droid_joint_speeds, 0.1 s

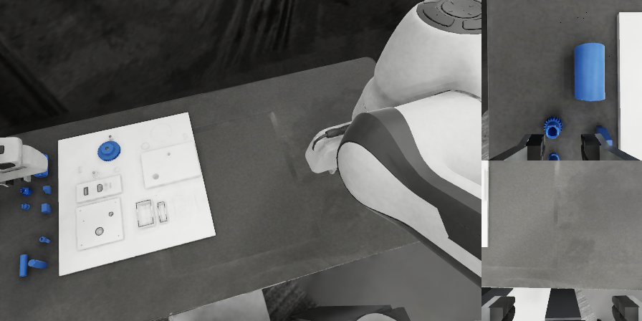R joints 1 -37 -1 -158 -1 119 46, 325 -249 316, -4 -1 -100, -1 -100 1, 77. L joints 20 42 -1 -102 0 144 67, 616 468 65, 1 0 -100, -5 -100 0, 28. Camera 167 8 790, 41 -12 -90, -30 -95 -1

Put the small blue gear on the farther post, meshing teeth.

[0.00, 0.00, 0.00, 0.00, 0.00, 0.00, 0.00, 0.00, 0.03, 0.06, 0.00, 0.03, 0.00, 0.03, 0.03, 0.64]
